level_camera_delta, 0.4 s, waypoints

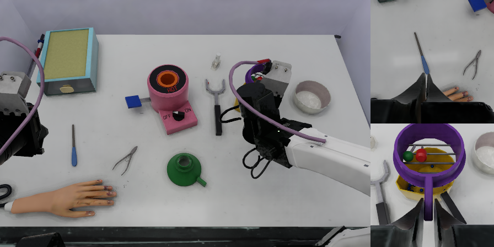R 205 590 421, 30 35 89, 94 1 -33, 10. L -304 506 280, 6 57 82, 100 0 -7, 0. Camera 727, 0 86 51, 100 -1 0

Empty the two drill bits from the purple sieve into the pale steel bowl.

R527491510493526525490 L500500500499500500500
